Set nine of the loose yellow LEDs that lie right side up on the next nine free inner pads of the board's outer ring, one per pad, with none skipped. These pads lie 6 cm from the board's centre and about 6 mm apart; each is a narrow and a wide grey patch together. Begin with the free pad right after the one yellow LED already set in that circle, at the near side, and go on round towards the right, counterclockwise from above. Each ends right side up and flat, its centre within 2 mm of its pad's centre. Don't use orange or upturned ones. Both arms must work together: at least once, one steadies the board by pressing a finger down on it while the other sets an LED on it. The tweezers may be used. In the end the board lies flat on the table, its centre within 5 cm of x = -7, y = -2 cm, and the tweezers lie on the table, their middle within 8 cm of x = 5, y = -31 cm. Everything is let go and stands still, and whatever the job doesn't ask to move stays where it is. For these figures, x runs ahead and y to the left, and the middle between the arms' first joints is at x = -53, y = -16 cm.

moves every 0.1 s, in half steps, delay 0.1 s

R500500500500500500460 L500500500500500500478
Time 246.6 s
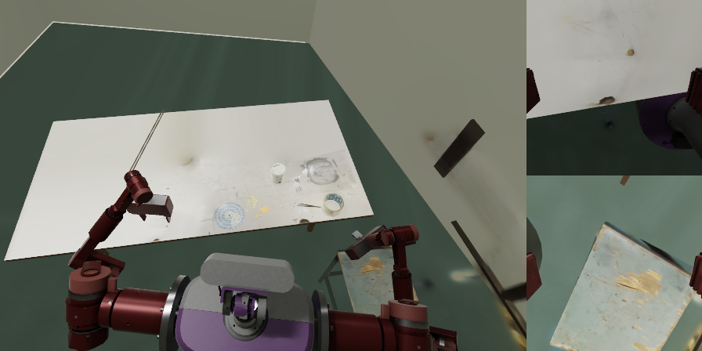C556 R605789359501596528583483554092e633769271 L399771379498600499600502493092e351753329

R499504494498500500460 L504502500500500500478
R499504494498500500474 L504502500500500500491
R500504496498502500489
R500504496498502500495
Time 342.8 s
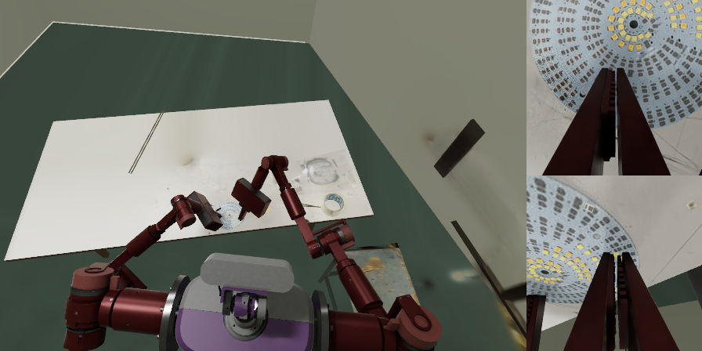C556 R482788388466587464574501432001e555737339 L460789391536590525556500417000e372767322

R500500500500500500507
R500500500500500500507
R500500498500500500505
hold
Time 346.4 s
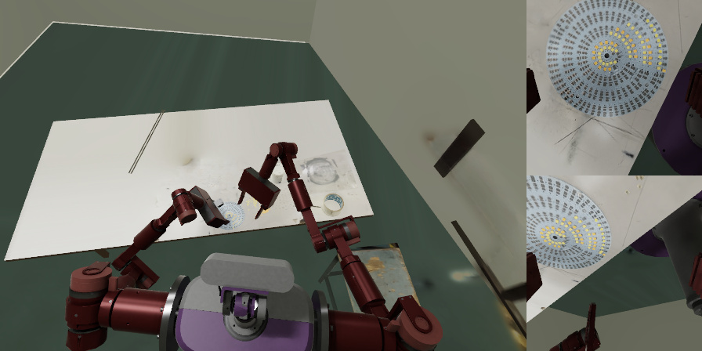C556 R490771389467587464574500433091e559733342 L463773387535591524556500417092e382765331

hold
hold
hold
hold
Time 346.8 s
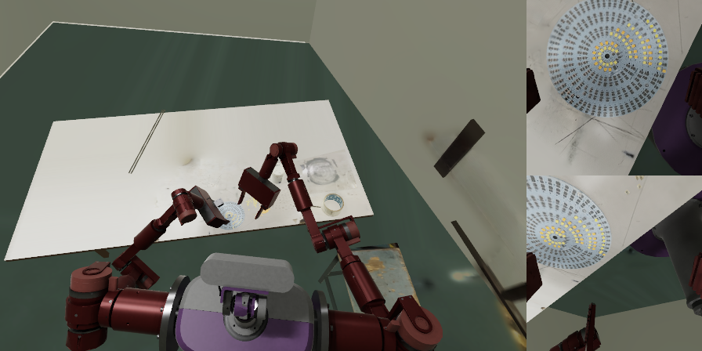C556 R490771389467587464574500433091e559733342 L463773387535591524556500417092e382766331

hold
hold
hold
hold
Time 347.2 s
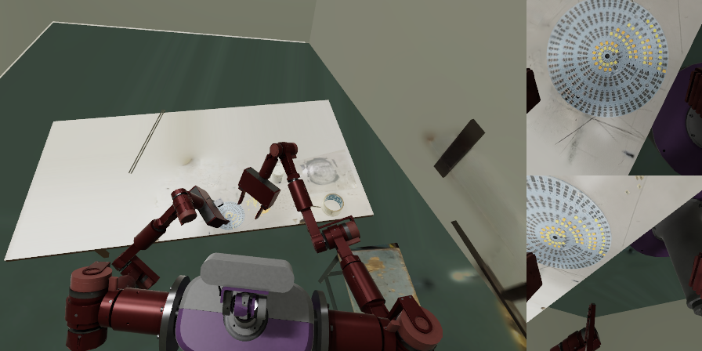C556 R490771389467587464574500433091e559733342 L463773387535591524556500417092e382766331

hold
hold
hold
hold
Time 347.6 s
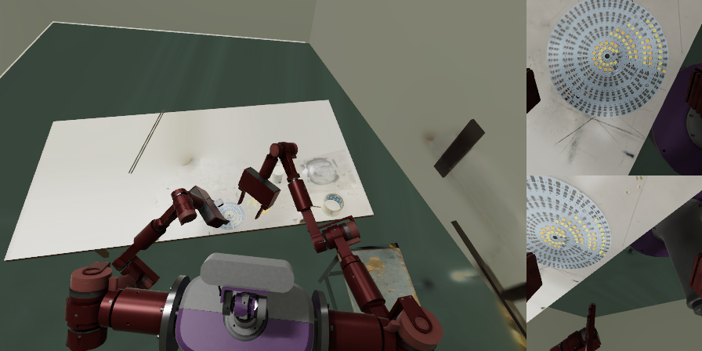C556 R490771389467587464574500433091e559733342 L463773387535591524556500417092e382766331

done
